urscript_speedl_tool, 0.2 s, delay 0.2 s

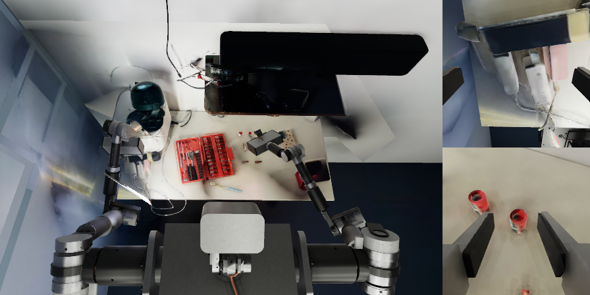R 183 1185 652, -38 62 69, 88 0 48, 32. L -403 1117 490, -1 100 2, 100 1 0, 82. Camera 1234, 1 90 44, 100 -2 0

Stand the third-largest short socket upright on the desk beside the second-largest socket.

speedl(in_tool([0.031, -0.227, 0.055, -0.17, -0.19, 0.23]), a=5) # right
rq_move(154) # right
speedl(in_tool([0.000, 0.000, 0.000, 0.00, 0.00, 0.00]), a=5) # left
rq_move(0) # left
